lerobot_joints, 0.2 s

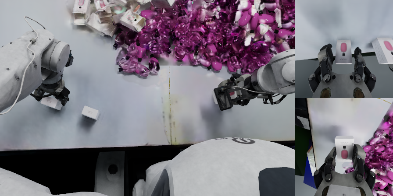R joints 31 -42 -56 -122 -31 -26 33, 275 -173 105, -7 25 -97, 97 25 0, 51. L joints 18 -25 9 -92 6 9 -77, 272 405 45, -32 12 -94, -34 -94 0, 65. Camera 147 212 852, 15 -15 -98, -3 -99 14
{"right_j1.pos": 31.0, "right_j2.pos": -41.8, "right_j3.pos": -55.5, "right_j4.pos": -122.0, "right_j5.pos": -31.1, "right_j6.pos": -26.0, "right_j7.pos": 32.7, "right_grip.pos": 42, "left_j1.pos": 17.9, "left_j2.pos": -25.5, "left_j3.pos": 8.7, "left_j4.pos": -92.4, "left_j5.pos": 6.1, "left_j6.pos": 8.9, "left_j7.pos": -77.0, "left_grip.pos": 54}

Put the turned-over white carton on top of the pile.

{"right_j1.pos": 33.1, "right_j2.pos": -36.5, "right_j3.pos": -58.2, "right_j4.pos": -122.3, "right_j5.pos": -31.5, "right_j6.pos": -26.0, "right_j7.pos": 33.1, "right_grip.pos": 39, "left_j1.pos": 17.9, "left_j2.pos": -25.5, "left_j3.pos": 8.7, "left_j4.pos": -92.4, "left_j5.pos": 6.1, "left_j6.pos": 8.9, "left_j7.pos": -77.0, "left_grip.pos": 55}
